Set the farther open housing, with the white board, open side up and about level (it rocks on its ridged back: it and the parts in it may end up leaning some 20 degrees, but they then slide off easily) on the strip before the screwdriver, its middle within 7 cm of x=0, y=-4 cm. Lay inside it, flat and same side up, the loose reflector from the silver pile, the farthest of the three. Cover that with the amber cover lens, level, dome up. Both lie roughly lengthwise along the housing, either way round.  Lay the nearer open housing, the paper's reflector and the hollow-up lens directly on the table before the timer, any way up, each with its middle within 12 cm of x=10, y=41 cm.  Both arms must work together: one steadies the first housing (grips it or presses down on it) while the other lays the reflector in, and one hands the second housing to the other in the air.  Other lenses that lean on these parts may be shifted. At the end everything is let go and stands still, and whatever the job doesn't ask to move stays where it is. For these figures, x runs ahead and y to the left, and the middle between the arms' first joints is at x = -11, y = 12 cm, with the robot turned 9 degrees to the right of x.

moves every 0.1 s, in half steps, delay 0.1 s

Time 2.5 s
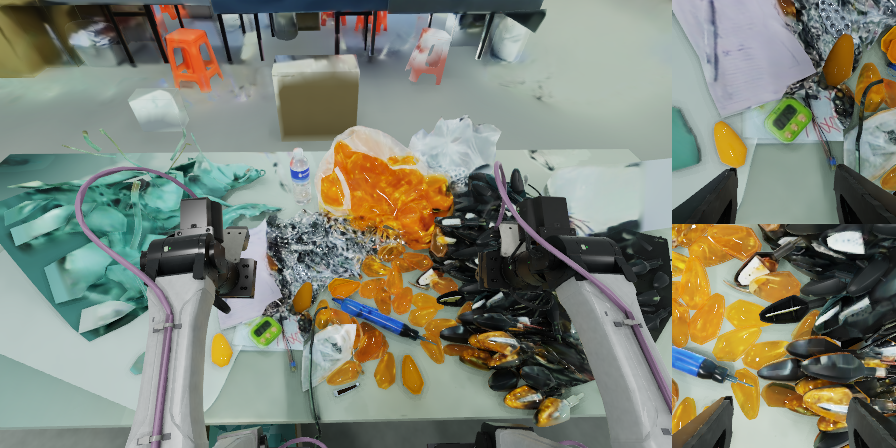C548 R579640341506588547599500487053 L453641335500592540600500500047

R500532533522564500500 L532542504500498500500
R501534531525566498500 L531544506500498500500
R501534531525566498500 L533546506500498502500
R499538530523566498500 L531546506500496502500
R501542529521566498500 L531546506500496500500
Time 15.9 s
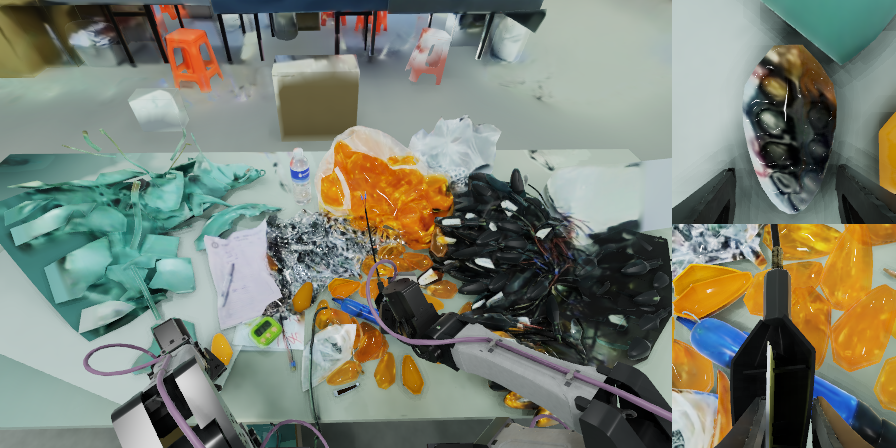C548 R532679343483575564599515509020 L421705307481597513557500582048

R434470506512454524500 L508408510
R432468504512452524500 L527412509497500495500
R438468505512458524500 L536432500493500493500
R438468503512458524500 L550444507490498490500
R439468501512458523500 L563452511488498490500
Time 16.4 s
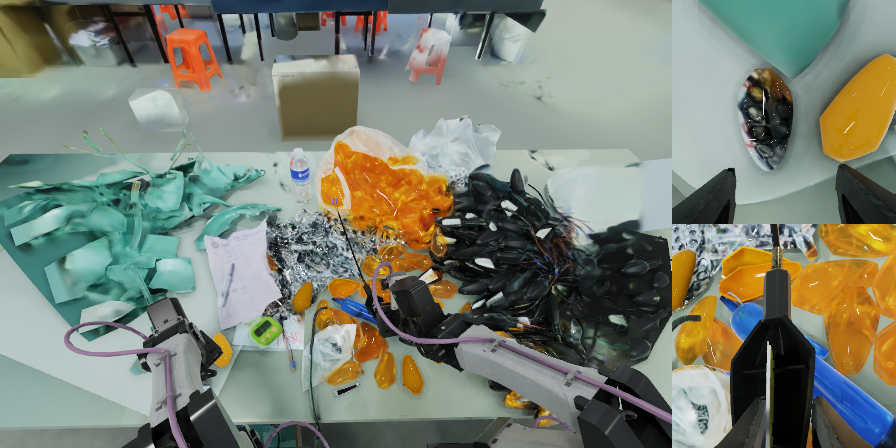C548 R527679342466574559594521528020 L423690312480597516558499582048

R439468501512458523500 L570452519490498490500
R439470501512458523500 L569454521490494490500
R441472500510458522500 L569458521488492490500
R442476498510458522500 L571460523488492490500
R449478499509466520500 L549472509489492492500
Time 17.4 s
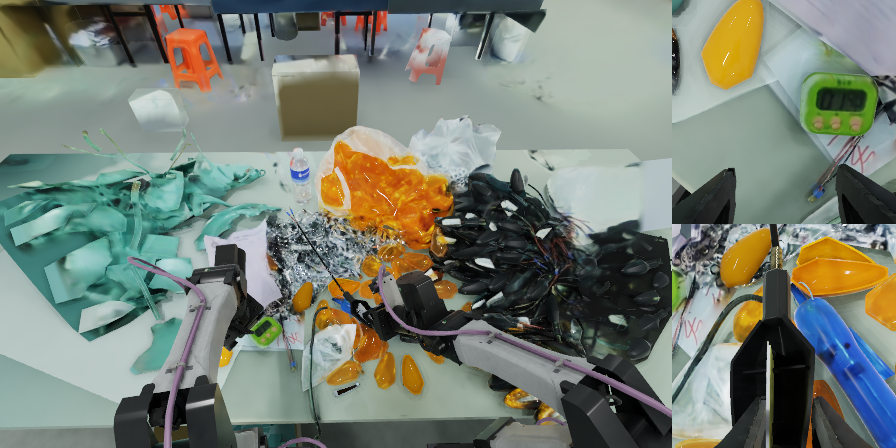C548 R519679339444570544579529555020 L448676327489599510560498580048

R447466503512464523500 L555468510487492492500
R445464502512460524500 L571460523488496490500
R448460505514466523500 L555470512492498490500
R446454507514464525500 L553470508490496490500
R444452508516462525500 L557468508485496491500
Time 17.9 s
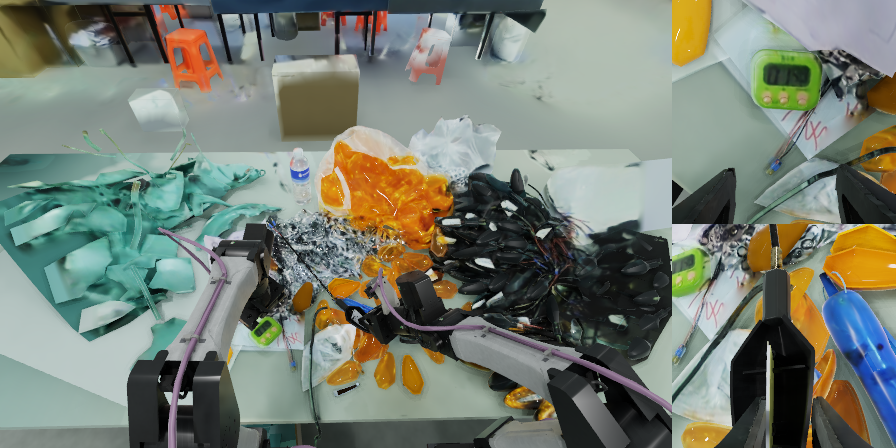C548 R516681337436569535570532564020 L458670334493599508559498581048

R442454508516458525500 L573460521486498489500
R450456507514466523500 L555470510489498492500
R456456506514474523500 L553474501487496492500
R462456507513480521500 L558472502485496491500
R466458510513484521500 L570466517486496489500
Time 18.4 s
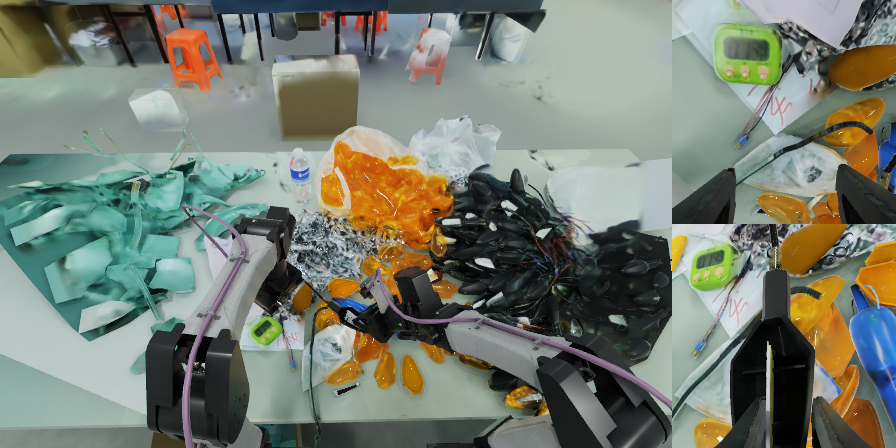C548 R513680336430566528560534572020 L469665340496600505559498581048

R468460510511484518500 L581472515484498489500
R467460512511486518500 L577480504482498489500
R472464511511488516500 L570486496481498491500
R479472506508490514500 L547490486485498493500
R488484500504492509500 L538494482487498494500
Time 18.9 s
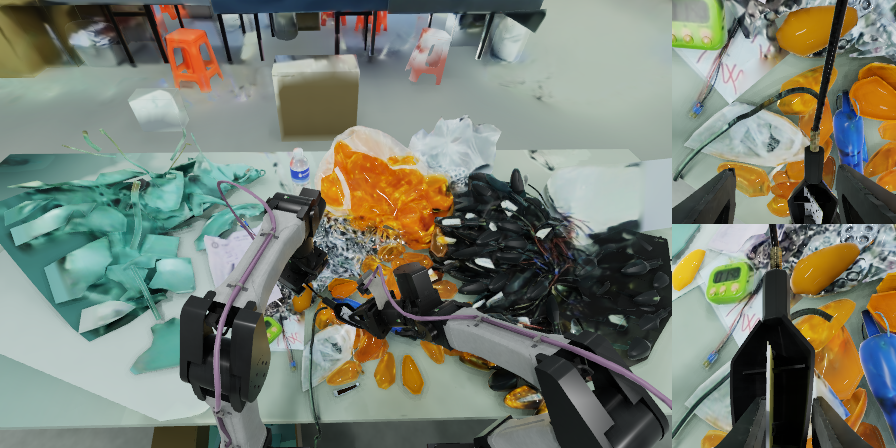C548 R509677338425561527555534576020 L484662347502600502559497581048

R494492499 L534498482487498494500
L535500486487498494500
L535500488489500496500
L529500487489500496500
L525496486491500496500
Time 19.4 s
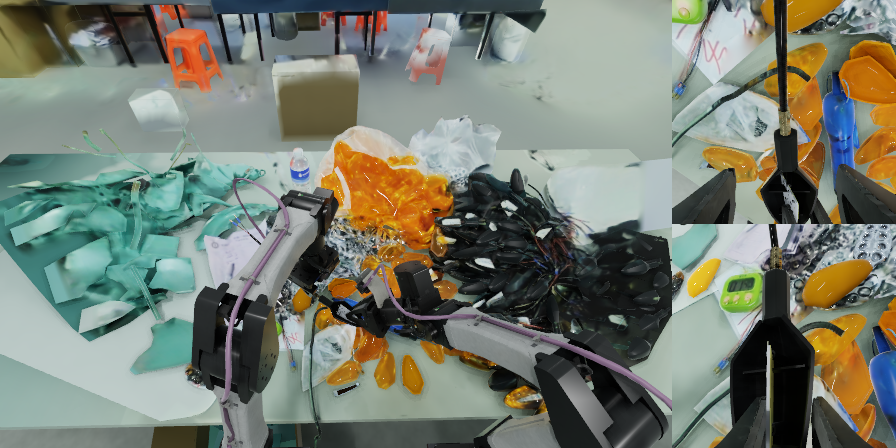C548 R508675338422557525551535579020 L490663348505600499558498581048

L521496487491500496500
L521496485491500496500
L523498486491500496500
L517496485490500498500
L511496486490500498500
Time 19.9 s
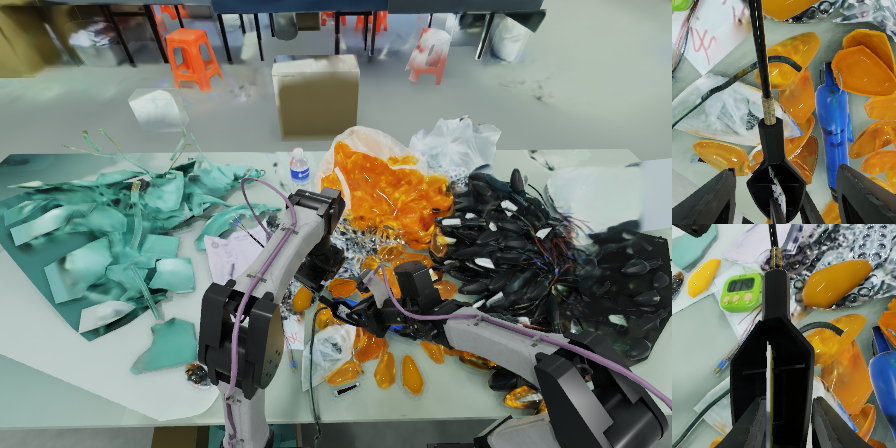C548 R508675338422557525551535579020 L493663348506600498558498582048

L507494485492500499500
L503494484492502501500
L503494482492502501500
L503494482492502501500
L503496484492502499500
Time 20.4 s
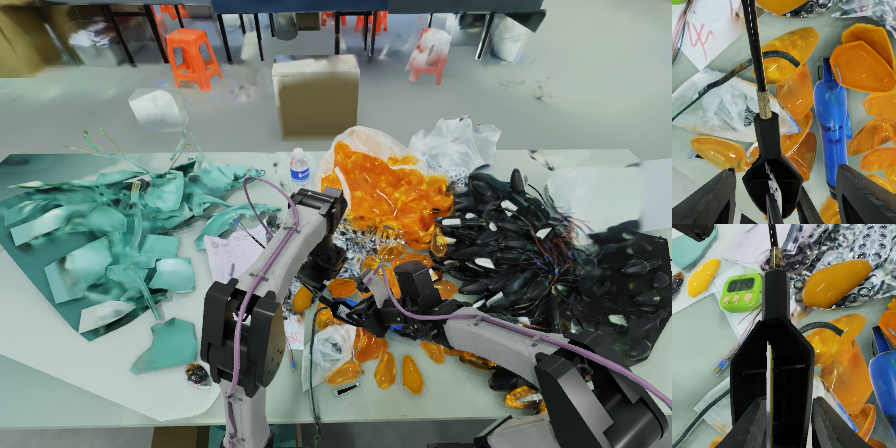C548 R508675338422557525551535579020 L494663348507600497558499582048

L502498490
L501500494
hold
hold
hold
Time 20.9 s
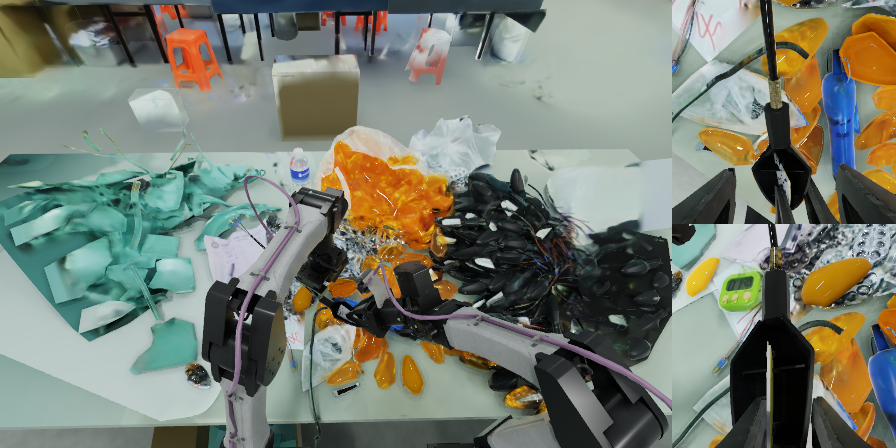C548 R508675338423558525552535578020 L494662346507600494558501582048

hold
L498524498502498500500
L499542494
L500554490
L502536498506496499500
L507520507513496496500
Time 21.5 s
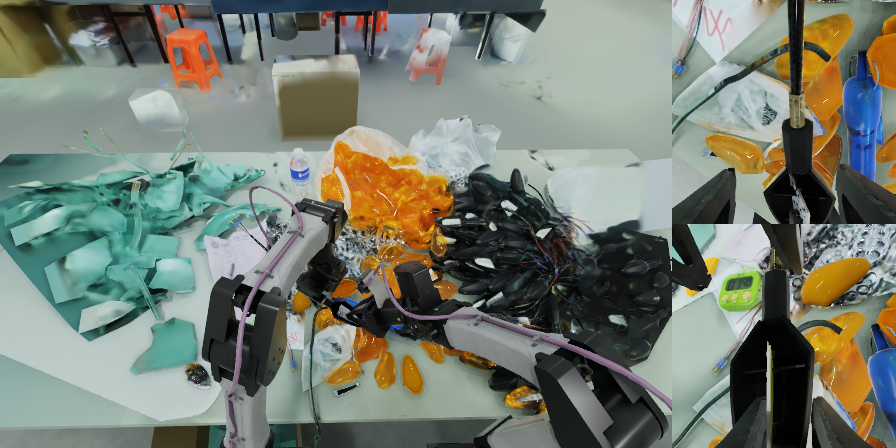C548 R508675338423558526552535578020 L493670343505599488558507581048

L508514512513496496500
L506512509513496496500
L507508507511498496500
L505508507511498496500
L505502505511498498500
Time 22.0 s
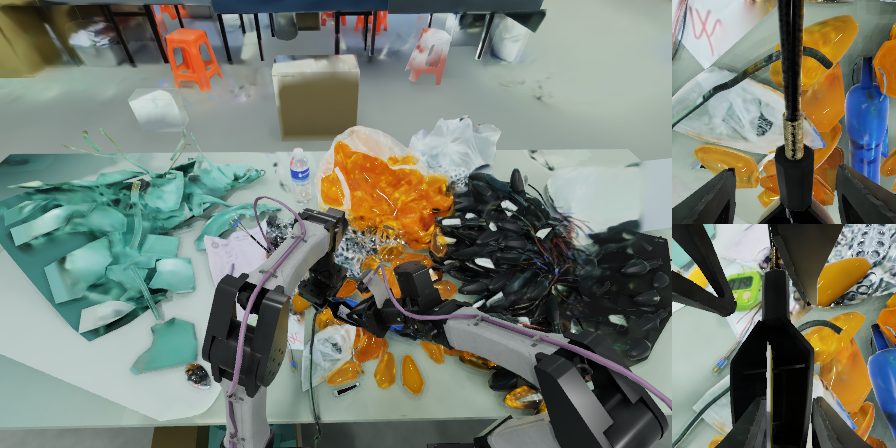C548 R508675338423558526552535578020 L494676344505599490557505582048

L503502505509498497500
L503502505509498497500
L504502503509498497500
L502500502509498497500
L502496502509498497500
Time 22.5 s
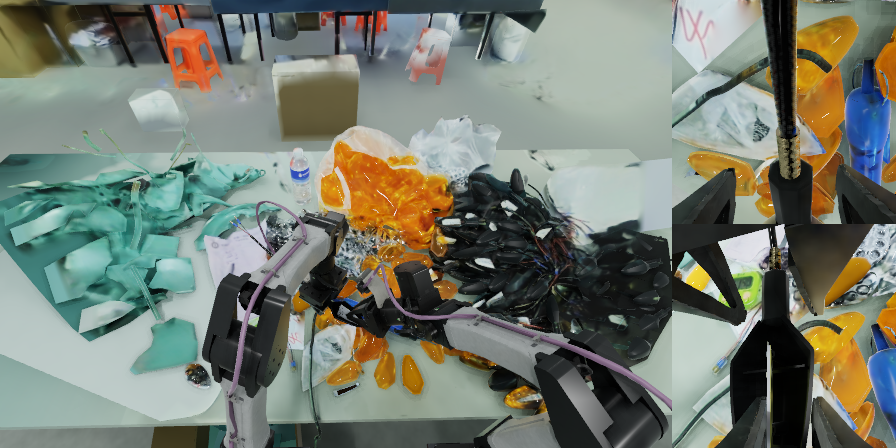C548 R508675338423558526552535578020 L494678344506599490557505582048

L501492504509498497500
L502490502509496497500
L502488502507498497494
L502488500507498497494
L502488502507498497488
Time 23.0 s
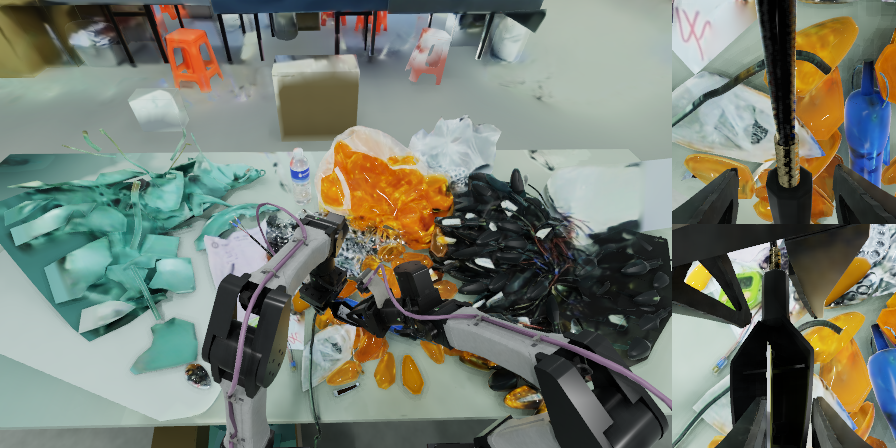C548 R508675338423558526552535578020 L495679344506599492557503582044

L500492502504498499488
L500496502502498500488
L500502500500500500488
L500502500500500500488
L500502500500500500488
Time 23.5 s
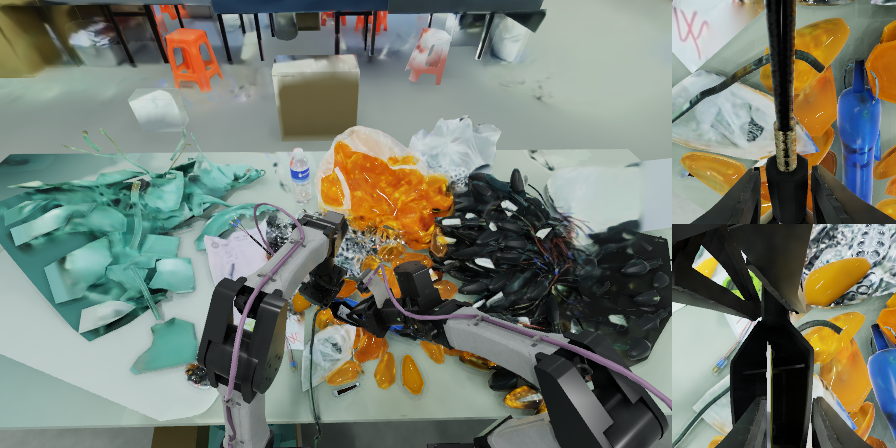C548 R508675338423558526552535578020 L495677344507600494556501583022

L500500498500500500489
L500500498498500502490
L499500496498502502494
L499500496498502502494
L498500498498502502494
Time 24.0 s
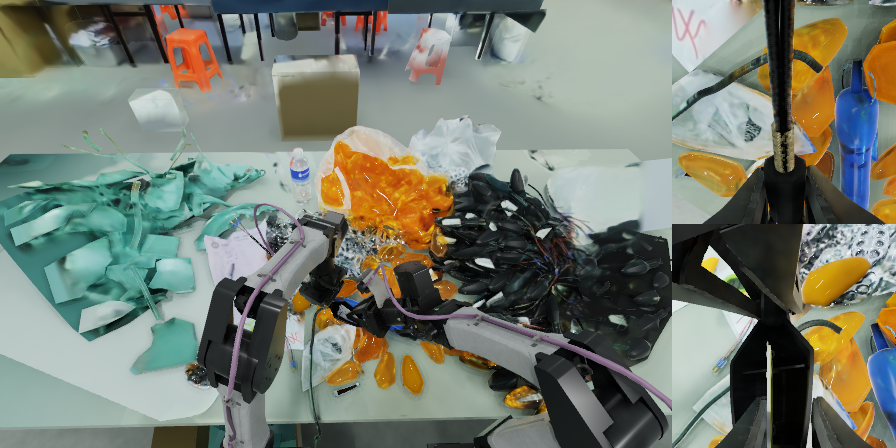C548 R508675338423558526552535578020 L495677345508600495556500583017

L498500498498502502504
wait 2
R500500500500500500514
R500500500500500500508
hold
L499502504
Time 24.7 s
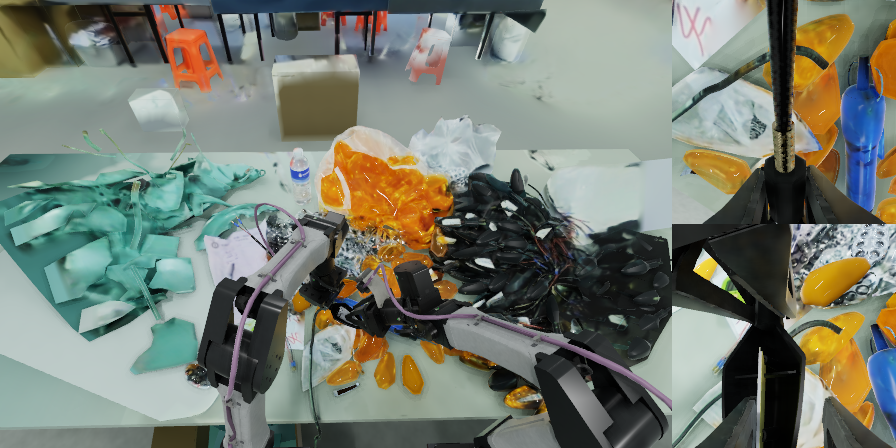C548 R508675338423558526552535578029 L495677344507600493557502582017

L501502504
L499502504
L499502504
L499502504
L499504504
R524486492 L501504504
R548468484 L502502502
R552464481
R561458476498502498500
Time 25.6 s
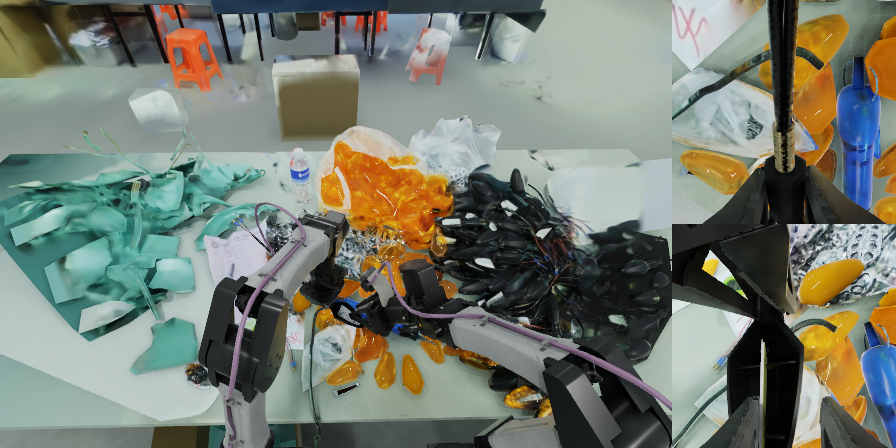C548 R512672338423557527553534578028 L495677344507600494557501582017

R563462469494500497500 L496502499
R551472466492498497500
R543476477491510494500
R537484486488522490500
R543488500486536487500 L492502497
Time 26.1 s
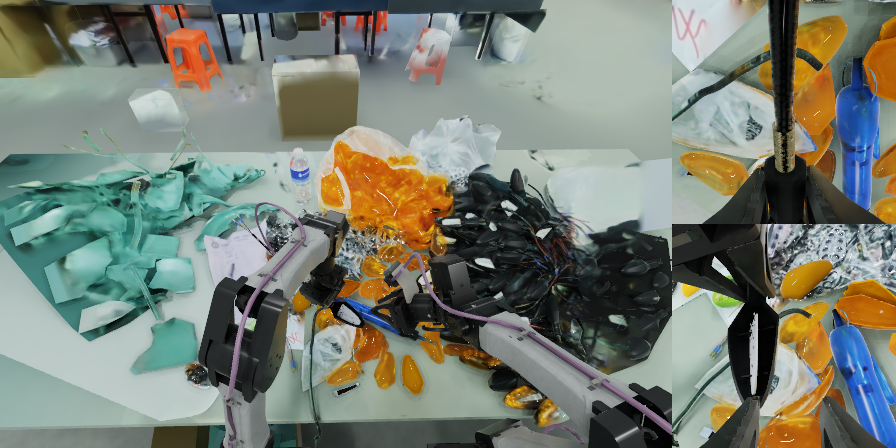C548 R523665336426559532558532575028 L495677344507600494557501582017

R548488513487546483500 L486502498
R551490519487552483500 L465500500
R553492522487554481500 L445500500
R553494522487556481500 L432504484500492498500
R553492522489556482500 L431504467501486496500
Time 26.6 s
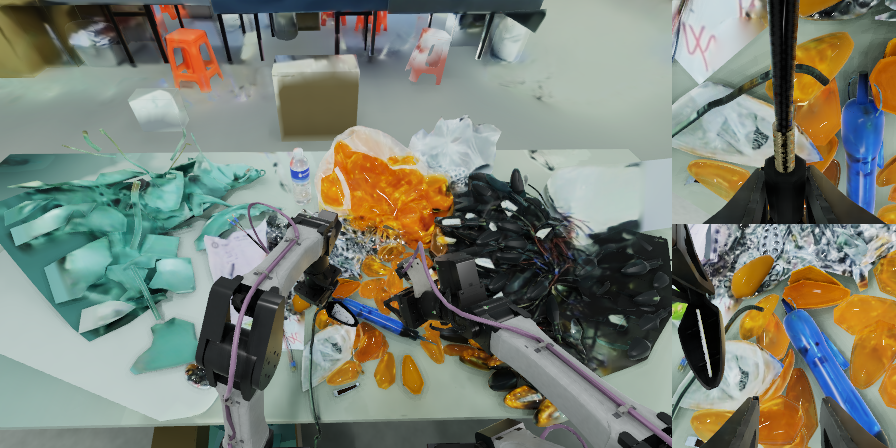C548 R532663340443568546579529554028 L490678345507599493556502583017

R552490517489554482500 L436500452503482494500
R554490518489554482500 L443494455510478492500
R554490518491556482500 L447498454510476490500
R554494518489556482500 L448504452510474488500
R541502509490542486500 L468500472510482490500
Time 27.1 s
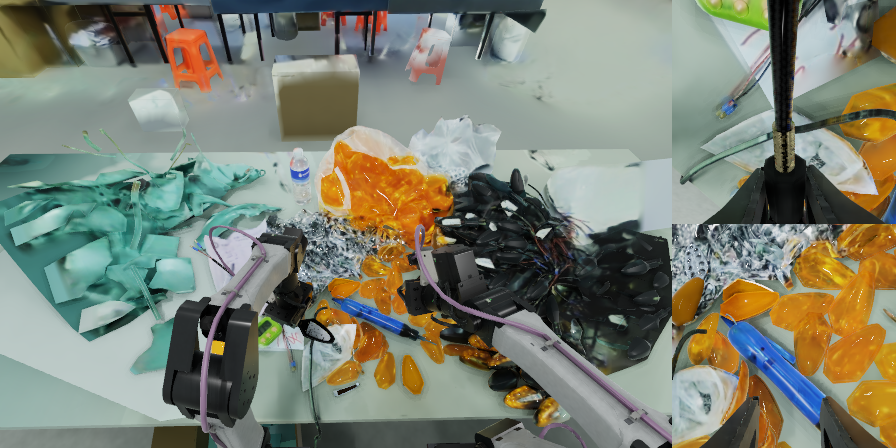C548 R540660345467575558594521526028 L475681333508599490544506589017

R543504510491542484500 L470502472510482490500
R545502510491544484500 L467504470510480490500
R533500508492534486500 L472504473510484490500
R539500509492538486500 L465502467510482492500
R545502510491542484500 L464506465510482490500
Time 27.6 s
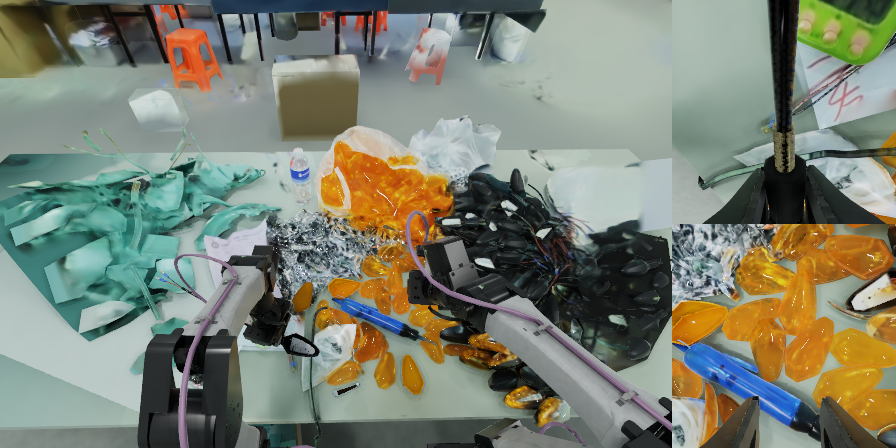C548 R547660349488579560599514502028 L466684324512599491532505595017

R535502506492534486500 L471506470508484491500
R541504509493538484500 L468506466508484491500
R547506510493542482500 L464508463510482492500
R537504509495534485500 L471506468508486491500
R543506510497536493505 L468506466508484491500
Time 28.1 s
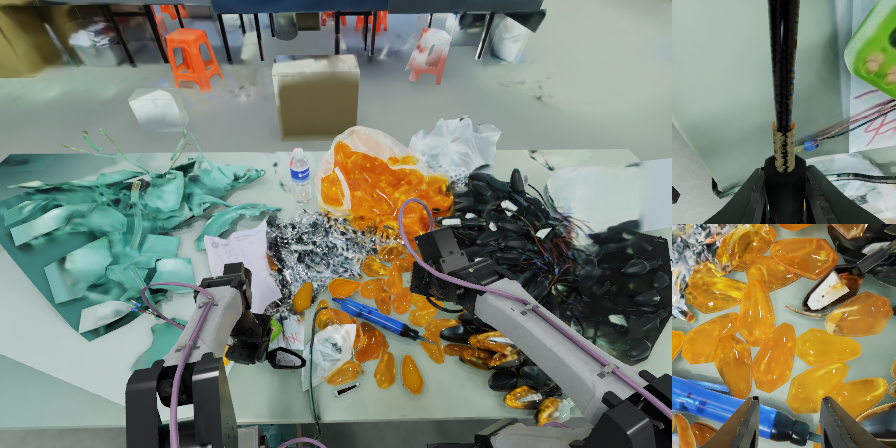C548 R553660353507582557598506480028 L457686315516598493519504598017

R549508511500540498505 L464508461508484491500
R539506509500532500500 L474508465507486493500
R545510518504532509500 L470510464507486493500
R551512523511534520500 L466514463507486493500
R557522535515538529500 L458526454505480493500
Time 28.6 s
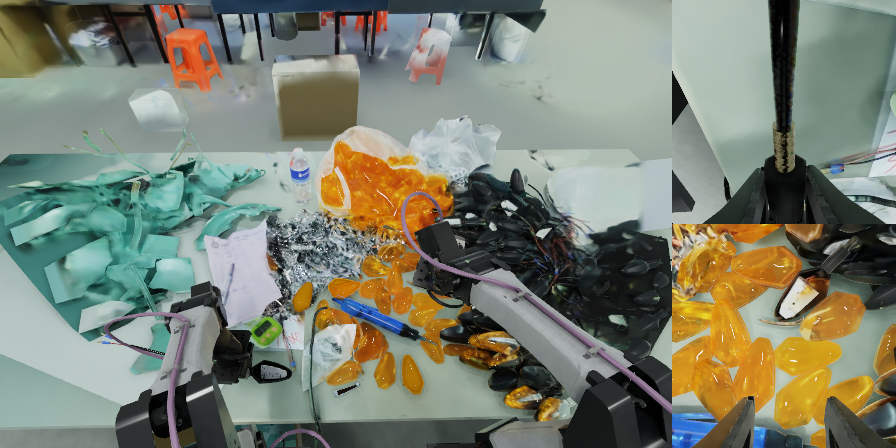C548 R559662356516582555593507463032 L450688307520598495507504600017

R552536536516536535500 L459532456507482493500
R546542539518534538500 L470544472509492496500
R542542546519532540500 L479556484511496498500
R542544550519532540500 L488558498510502500500
R542544550519532540500 L491554504510502502500
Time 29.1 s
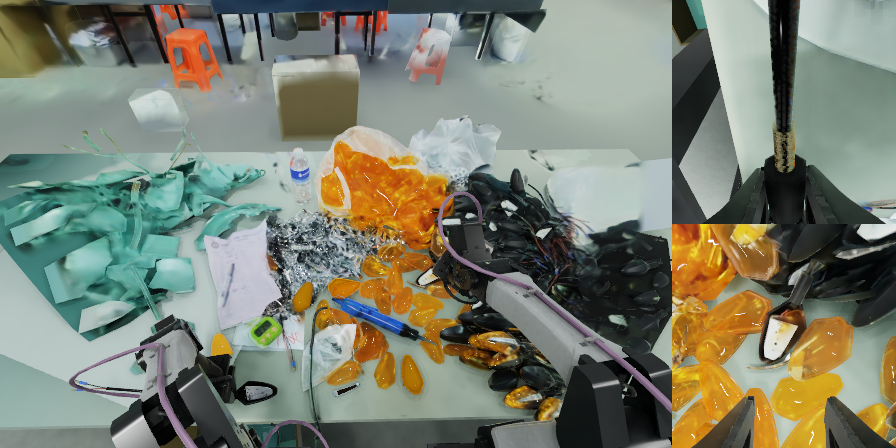C548 R573668363514580559577528443032 L443697298525597496495506600017

R538544549521532540500 L489542514511502504500
R533540544520530538500 L491534515511500504500
R522532536517522531500 L494524513510498502500
R511528530514516523500 L496516509508498501500
R504530523509510516500 L496512509508498501500
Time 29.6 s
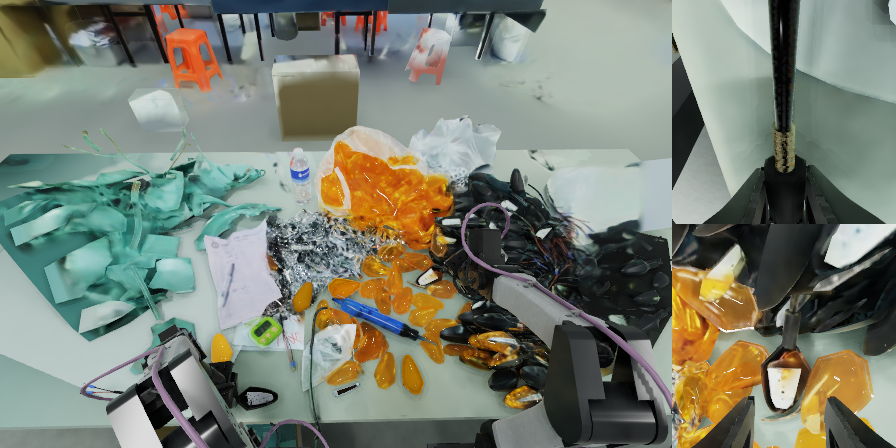C548 R581676371510576564557548433032 L442704298524597497497504600017

R503534517506506511500 L499510506506498499500
R504534511503506509500 L501508504
R505530507503504507500 L504508503
R505526505501504504500 L504506503
R505526505 L504506503
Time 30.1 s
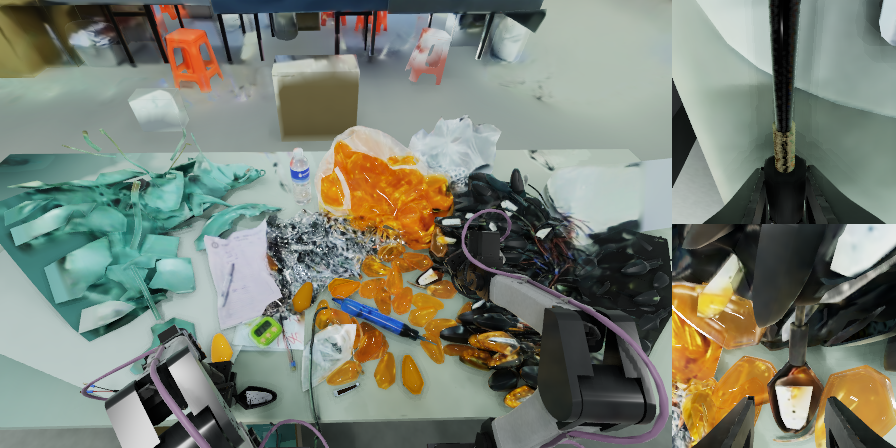C548 R582680374508574566552554434032 L442705298523597498497503600017

R506528503499504504500 L504506503
R506528503499504504500 L506506503
R504522499 L506506503
R503518496 L504502503
R501514494
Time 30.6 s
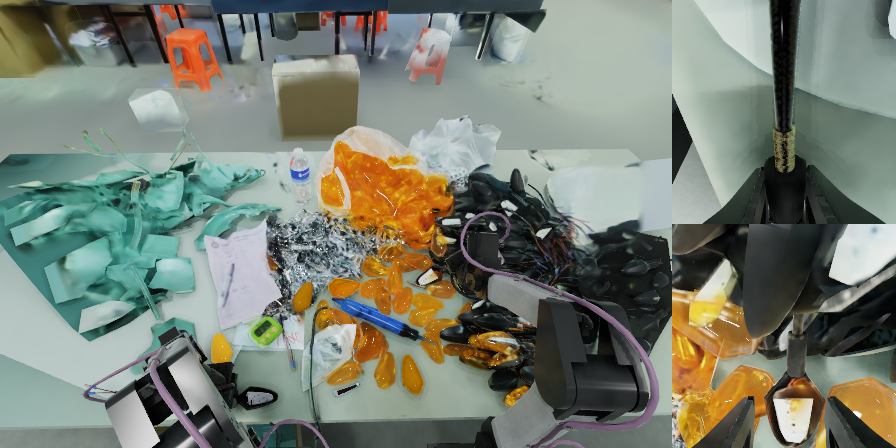C548 R583683376508574567551555434032 L442706298524597499497502600017

R501514492
R502516490
R502516490
R499514492
R499510494
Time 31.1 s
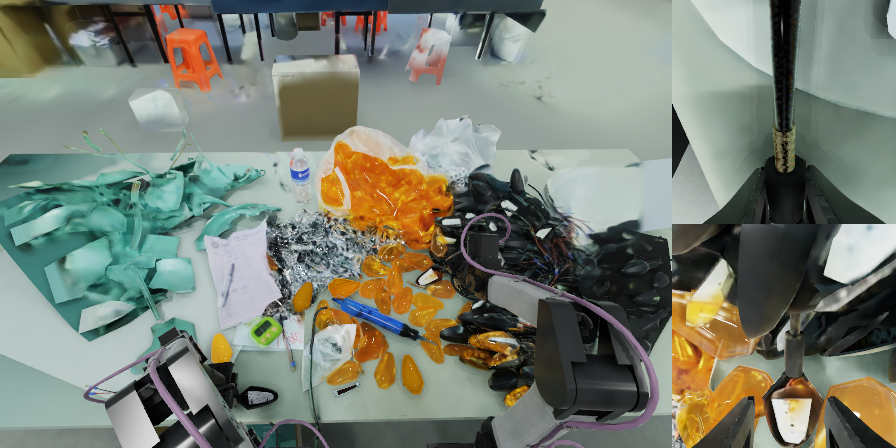C548 R583684376508574567550555433032 L442706299524597500496501600017

R500504498
hold
hold
hold
R502522521496502497500 L498500500500500502521
R503544541493504495500 L498500502500500502521
